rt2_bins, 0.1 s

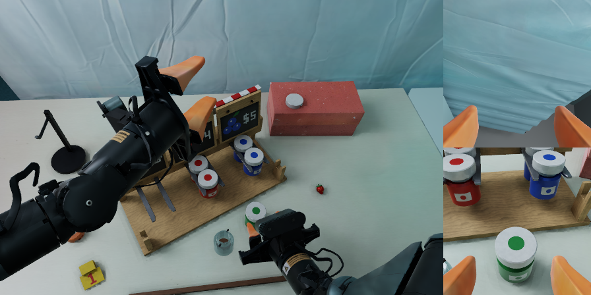R 270 -151 88, 83 26 -49, 30 -96 0, 63. L 337 -33 426, 80 -60 2, 14 22 97, 63. Camera -13 -46 746, 59 -3 -80, -5 -100 0

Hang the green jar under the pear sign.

0 129 129 128 128 128 128 91 128 128 128 128 128 128 93
